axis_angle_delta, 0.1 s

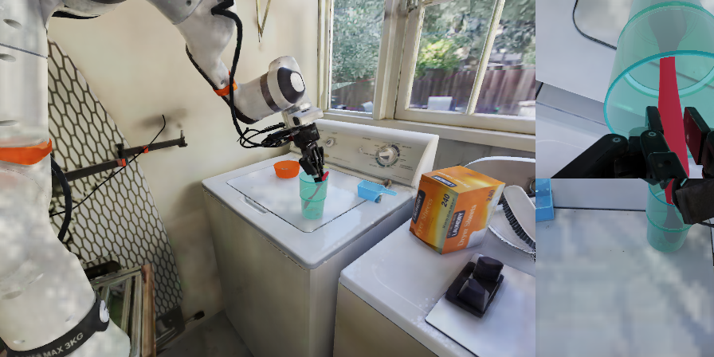R 613 153 130, 19 -29 -94, 81 58 -2, 18. Camera 219 -387 431, 35 84 -40, 91 -41 -6

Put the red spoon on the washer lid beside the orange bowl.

position: -0.2 -0.8 6.0; rotation: 0.58 -0.06 -0.81 5.9; gripper: 0.0
